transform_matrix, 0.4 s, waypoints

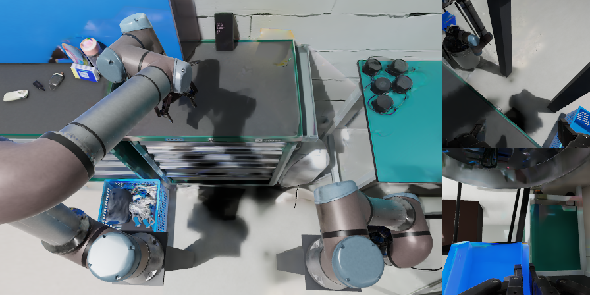R 182 -744 -388, 13 -98 -12, 99 13 0, 10. L 443 168 160, -37 -28 -89, -62 79 0, 87. Camera -4 -5 954, 38 5 -92, 2 -100 -5
right matrix: -0.015 0.992 0.127 0.182 0.117 0.128 -0.985 -0.744 -0.993 0.000 -0.118 -0.388; gripper: 0.010
left matrix: -0.697 -0.616 -0.366 0.443 -0.548 0.787 -0.283 0.168 0.462 0.003 -0.887 0.160; gripper: 0.087

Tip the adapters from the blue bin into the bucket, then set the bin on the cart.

right matrix: -0.017 0.992 0.126 0.182 0.110 0.127 -0.986 -0.749 -0.994 -0.003 -0.111 -0.381; gripper: 0.000
left matrix: -0.698 -0.616 -0.364 0.443 -0.547 0.788 -0.283 0.168 0.462 0.002 -0.887 0.160; gripper: 0.088
